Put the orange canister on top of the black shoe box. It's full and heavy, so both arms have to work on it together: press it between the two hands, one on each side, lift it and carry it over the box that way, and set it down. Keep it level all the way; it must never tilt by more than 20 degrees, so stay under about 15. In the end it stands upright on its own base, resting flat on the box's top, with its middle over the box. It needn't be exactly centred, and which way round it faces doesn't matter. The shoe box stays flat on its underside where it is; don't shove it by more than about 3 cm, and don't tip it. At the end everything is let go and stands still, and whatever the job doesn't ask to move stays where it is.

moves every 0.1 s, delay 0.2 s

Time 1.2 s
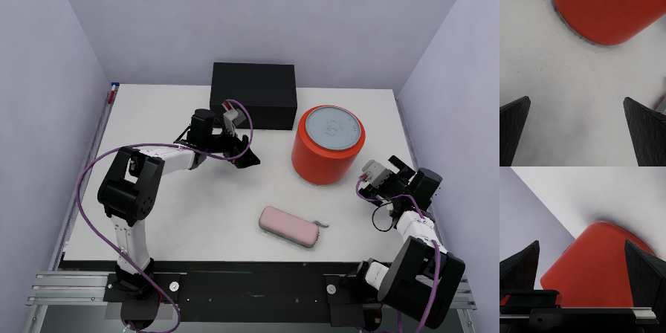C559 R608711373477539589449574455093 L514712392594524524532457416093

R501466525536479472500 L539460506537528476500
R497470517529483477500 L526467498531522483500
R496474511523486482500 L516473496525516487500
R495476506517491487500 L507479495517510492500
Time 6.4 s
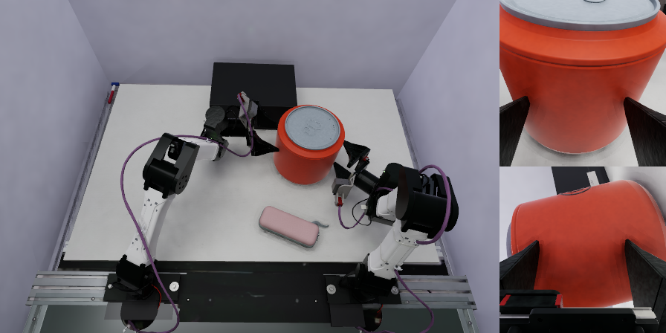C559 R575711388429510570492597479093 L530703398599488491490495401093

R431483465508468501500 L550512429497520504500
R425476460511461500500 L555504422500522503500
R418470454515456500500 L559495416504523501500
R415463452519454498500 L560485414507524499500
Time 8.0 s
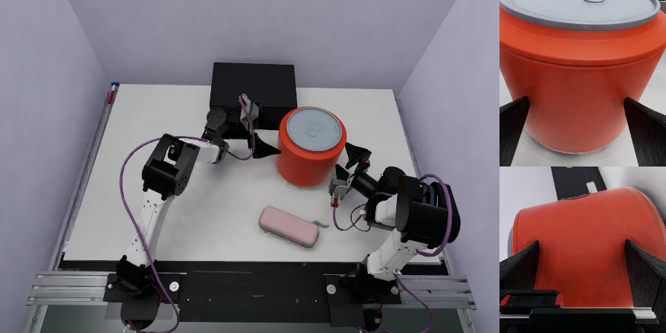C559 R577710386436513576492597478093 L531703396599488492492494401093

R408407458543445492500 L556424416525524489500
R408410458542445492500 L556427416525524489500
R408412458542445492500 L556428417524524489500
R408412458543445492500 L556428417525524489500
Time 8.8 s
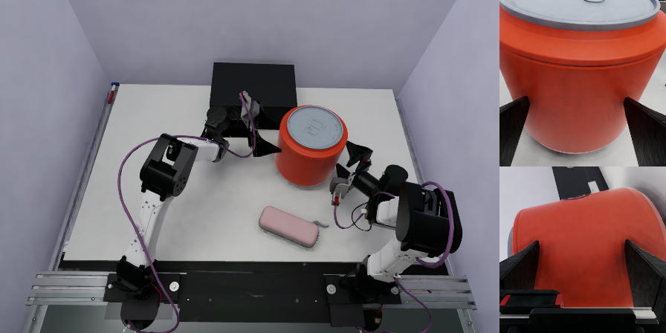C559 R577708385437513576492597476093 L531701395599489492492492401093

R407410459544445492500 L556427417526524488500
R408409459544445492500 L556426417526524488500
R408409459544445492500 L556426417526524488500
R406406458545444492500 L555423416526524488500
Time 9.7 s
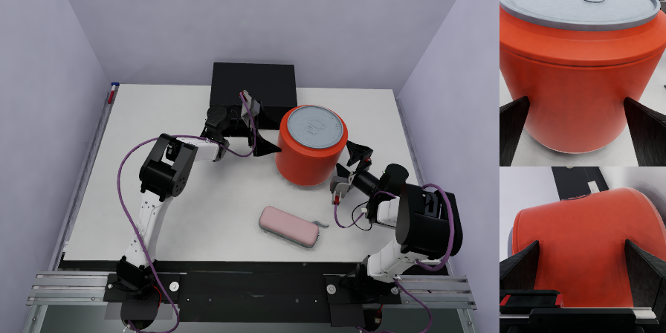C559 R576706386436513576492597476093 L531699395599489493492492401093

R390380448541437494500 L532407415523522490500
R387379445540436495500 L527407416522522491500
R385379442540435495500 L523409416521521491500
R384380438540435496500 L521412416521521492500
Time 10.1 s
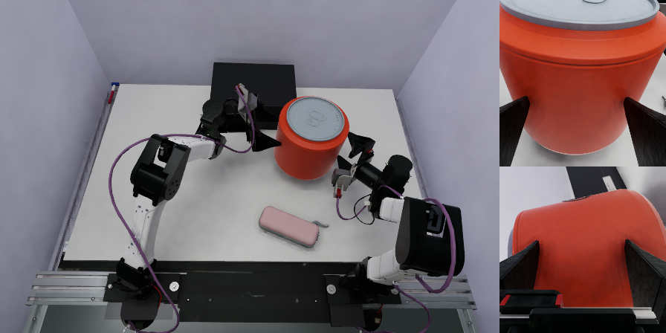C559 R574696388434512575492597477093 L528688395599487498497494400093

R385380435539435496500 L520414416520521493500
R386380432540435497500 L520415417520522494500
R387379429540435497500 L519416418520522494500
R387378426540434497500 L517417418520522494500
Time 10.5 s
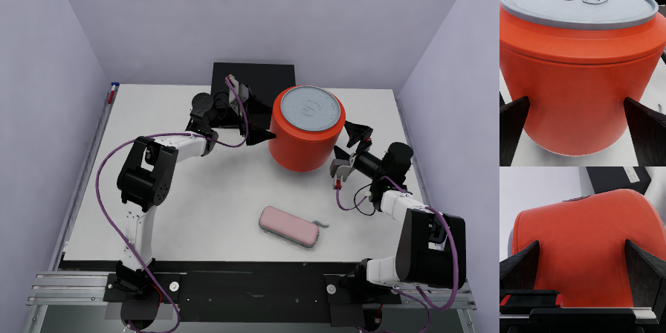C559 R569687390430512571493597477093 L522679395599486504503494400093

R388378423541434497500 L516419418519522494500
R389378419541434497500 L515421418519522494500
R389381419540434498500 L515423418519522495500
R388382420539433498500 L512424420520521495500
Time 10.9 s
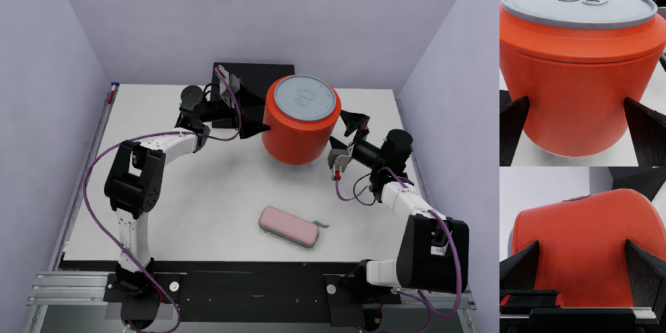C559 R564679391427510567493597478093 L517670394599485508507494400093

R385384424538432499500 L509424423522521495500
R385389427539432500500 L510426425523521495500
R385395430538432500500 L512431432524521495500
R384400433538432500500 L513434438524520495500
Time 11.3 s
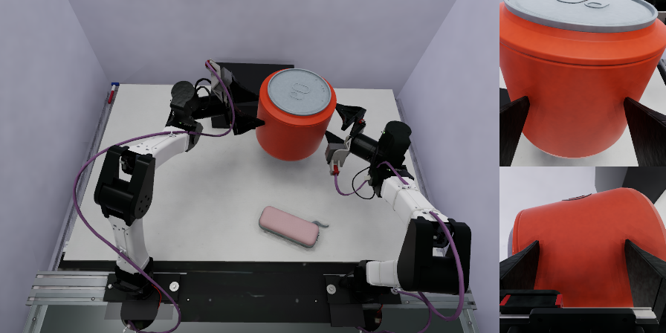C559 R559672392423510563494597478093 L512663394598485512511492401093

R384407436537432500500 L517444446523521496500
R382409441538431501500 L520448455523521496500
R381409444539431502500 L522448460524521497500
R386411437539433503500 L531450458525523498500
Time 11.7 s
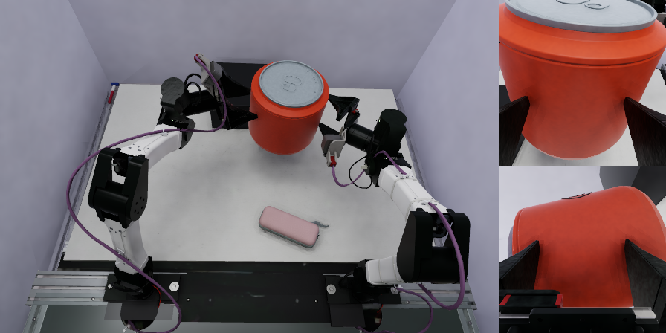C559 R553670398419510558495597476093 L507661397597484517515491402093

R387413431539434503500 L537452455524525498500
R382411434539432503500 L537450457525524498500
R376409442540431503500 L537449463525522498500
R370409451541429503500 L537447468525519497500
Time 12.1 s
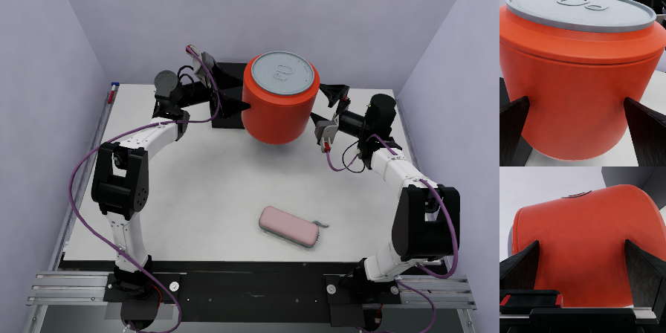C559 R550670405417510555494597474093 L503660405597483517515490402093

R364409459541428503500 L538446472525517496500
R359409465540427503500 L539446475524515496500
R356410470540427503500 L541446477523514496500
R353412470539427503500 L545447477523514496500
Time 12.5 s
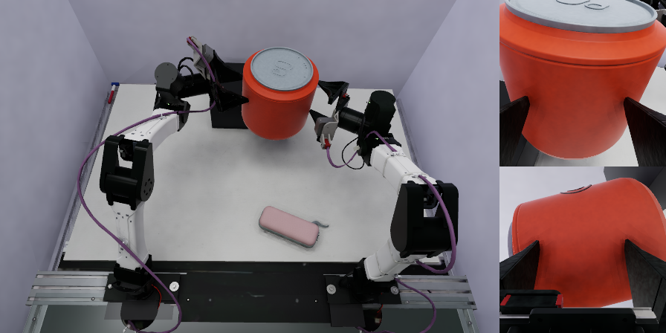C559 R549668409416509554494597475093 L502660411598484512511492401093

R354413465539428503500 L551448474522515496500
R355415457538430503500 L558449469521516497500
R364418433537435503500 L569454456520521499500
R374419408534439502500 L582456442519528502500
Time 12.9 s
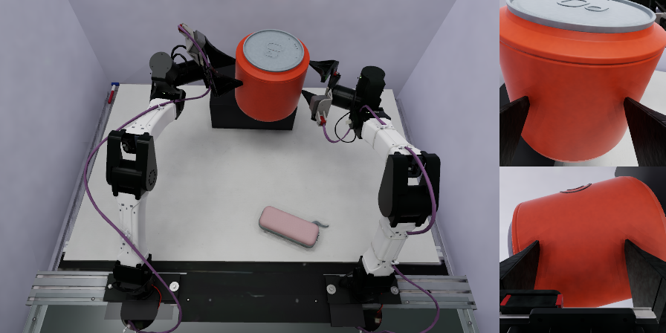C559 R543666428411506545496597478093 L496657424595480522521494402093

R376414399535439503500 L587453435521530502500
R373411398538439503500 L589449432523530502500
R372412395538439504500 L587450428524530502500
R372413393538439503500 L587451426523529502500
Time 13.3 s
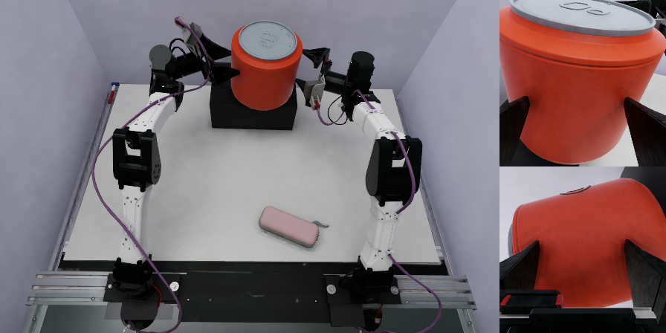C559 R541669441410507543496597477093 L494659435594479527525491404093

R374414390538440504500 L586451423524529502500
R374414389537440503500 L585451421524529502500
R373424384536439504500 L587459418523529502500
R371433382535439504500 L589467416522530502500
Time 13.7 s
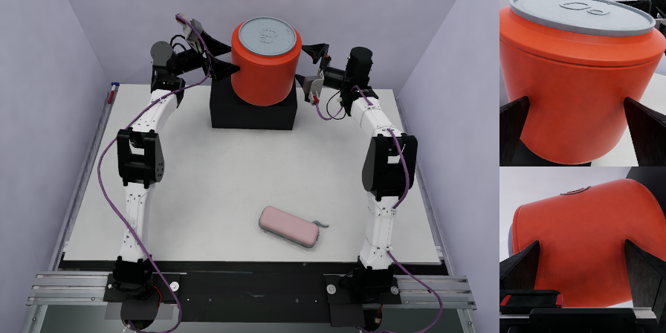C559 R541669444410507544496597477093 L494660439594479527526491404093

R371435380535439504500 L589469415522530502500
R370437380535438504500 L590472415522530502500
R371436382535439504500 L589471416522530502500
R372432384536439504500 L587468417523529502500
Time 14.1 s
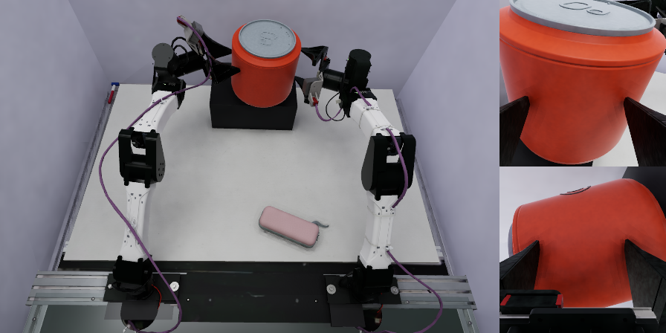C559 R541673444410508544496597475093 L494663439594480527525490404093

R373429385537440505500 L587465418524529501500
R373428386538440505500 L586464419525529501500
R374428388537441505500 L585464420524529501500
R375430390536441505500 L583465422524528501500
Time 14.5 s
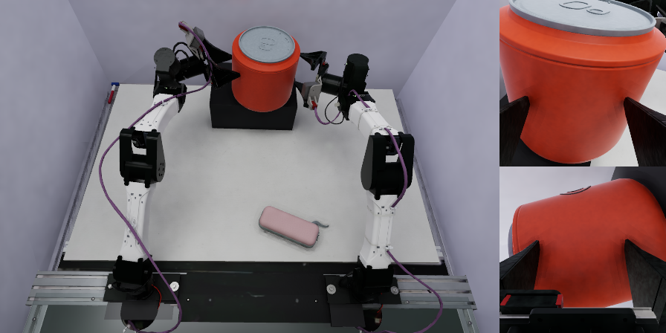C559 R541677444410509543497596473093 L495668439594481527525488404093

R377435393534442505500 L582470424522528502500
R378440396532443505500 L581475426520528502500
R382450402527445504500 L577486431516528504500
R386461409523448504500 L573498436512527505500
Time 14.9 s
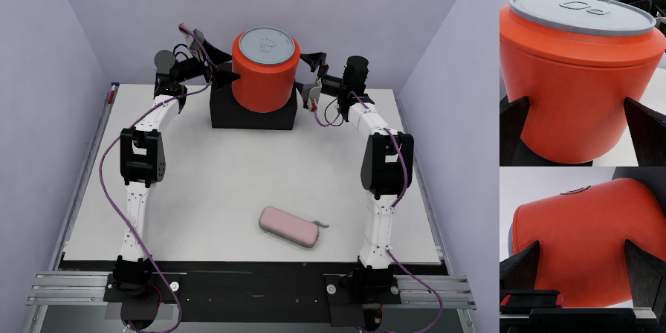C559 R541678444410507543496597476093 L495668439594480527525490404093

R400477424516454503500 L562513447506525506500
R412493438510460503500 L550528457501523507500
R411493438509460502500 L551527457501524507500
R410492438508460502500 L553525456501524507500
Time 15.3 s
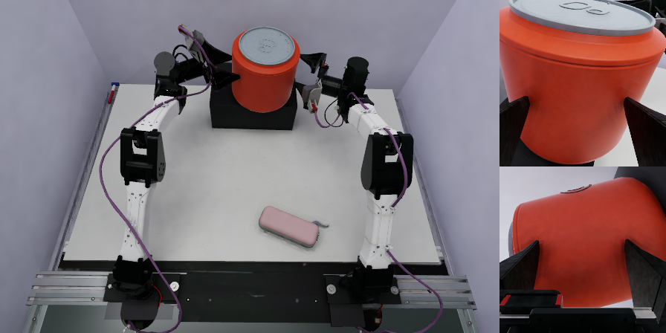C559 R541677444410506542497598478093 L494668439594479526525492404093

R411492439505462502500 L555521455501524507500
R412492439504463502500 L555519455499524508500
R412492440503463502500 L555519455498524508500
R412492440503463502500 L555519455497524508500
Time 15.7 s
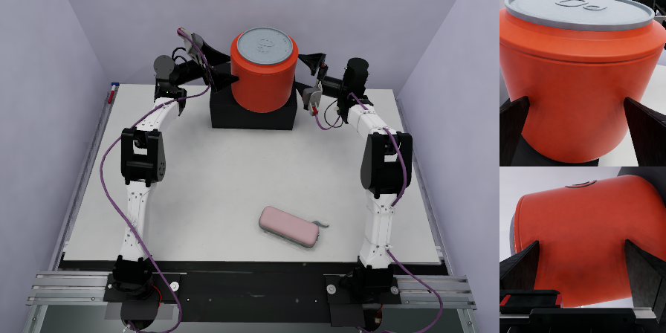C559 R540677443408505540498599483093 L494670439594478526525495403093

R412492440503463502500 L555519455497524508500
R412492440503463502500 L555519455497524508500
R435492455500470502500 L546518466495520508500
R458491471496477502500 L536516477493517508500
R478492484496484502500 L517514488493512507500
R498493497496492501500 L498513498494507505500
R510493501498493501500 L486512497494504504500
R521492505498493501500 L474511497495502504500
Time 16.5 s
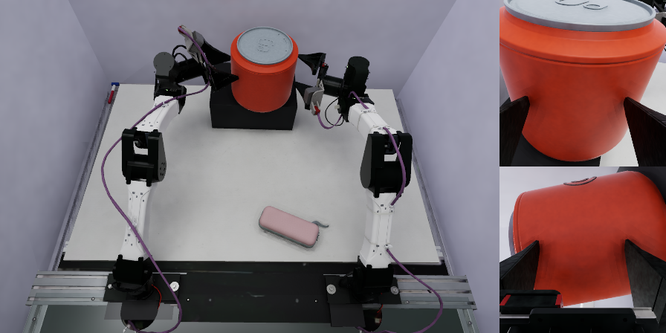C559 R540677443407505536498598482093 L494670440595480524523494403093

R530490507499497501500 L461509495495499503500
R540491509499502501500 L448507493495497503500
R540490507499504500500 L442498490495495502500
R535486506500504500500 L437479490500493501500
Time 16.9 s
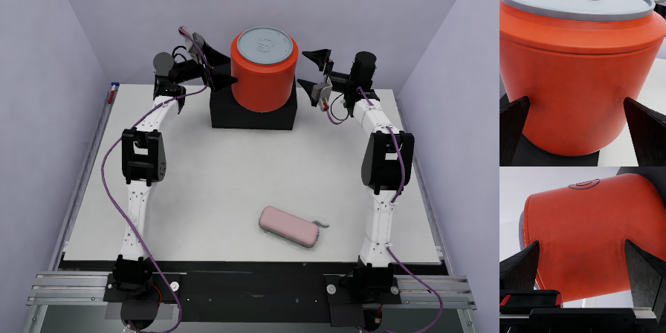C559 R548676446406505534498598480093 L492676439596483522521490403093

R524485504500503500500 L445467489504494501500
R516487502 L456466488505495501500
R507490501 L469476490503497501500
R501490500 L477487492
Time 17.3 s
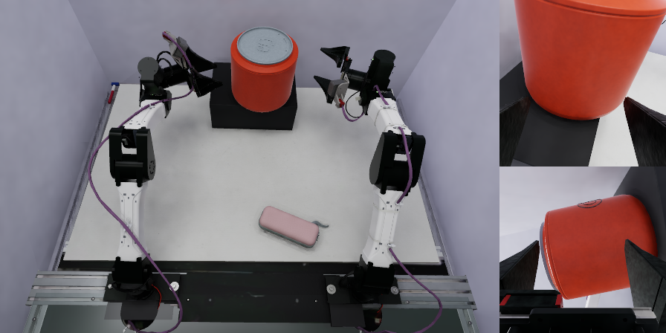C559 R559674447408505539496598480093 L479673438594483528527490404093

R498492499 L479493495
R498495499 L479494496
R498495499 L479493496
R498495500 L479493496
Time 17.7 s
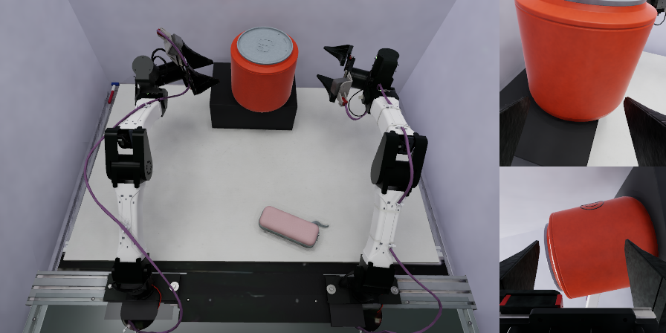C559 R560673447408505539496598479093 L479671437594483528527491404093

R499496500 L480492496
L485491497
R499503500 L494493498
R499503500 L502499499
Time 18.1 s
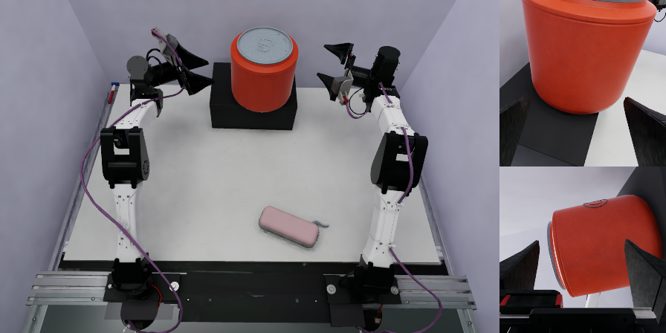C559 R560671447408504538497598480093 L473670437594484530529490405093

R499502500 L505504500
R499501500 L505505501
L503505501
L502505501
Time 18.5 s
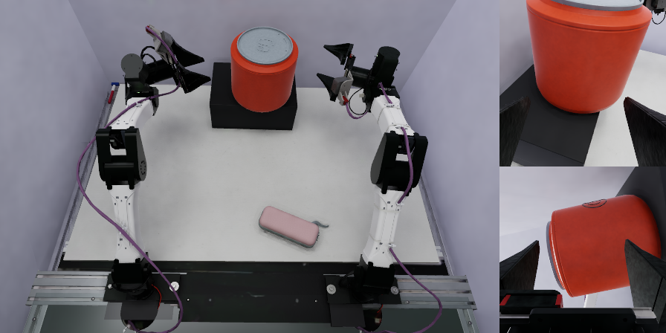C559 R560671447408505538497598480093 L472668436594484530529492405093

L502505501
L502505501
L501504501
L501504501
L500504501
L500504502
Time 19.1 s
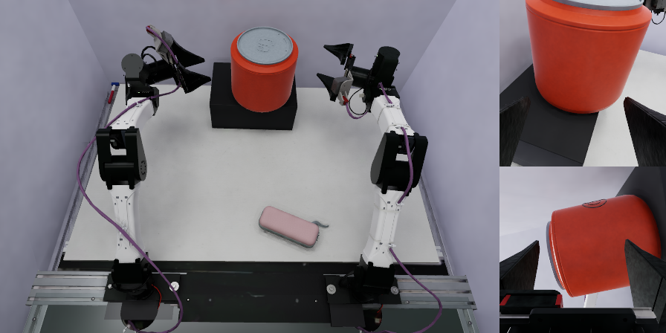C559 R560671447408505538497598480093 L473668436594484530529491405093

L500504501
L500503502
L500503502
L500503501
L500503501
L500503501
L500503501
L500503501
L500503501
L500503501
L500502501
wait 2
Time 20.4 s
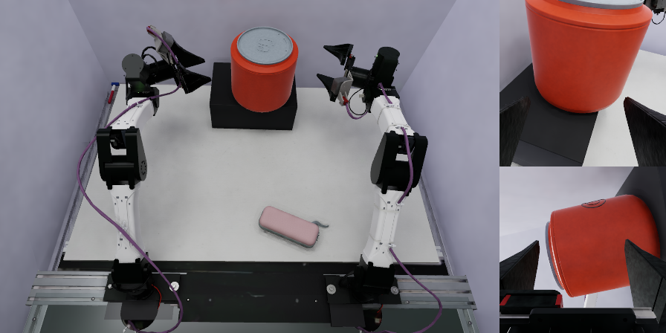C559 R560672447408505538497598480093 L473669436594484530529490405093

hold
hold
hold
hold
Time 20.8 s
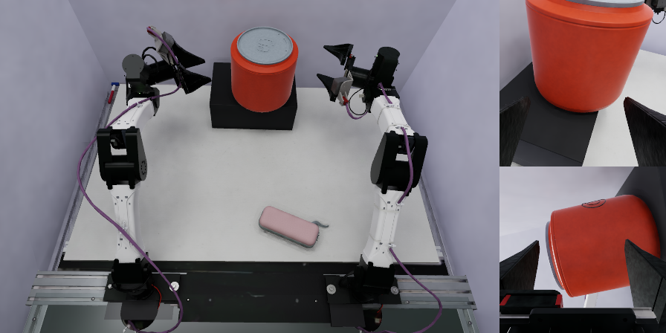C559 R560672447408505538497598480093 L473669436594484530529490405093

done
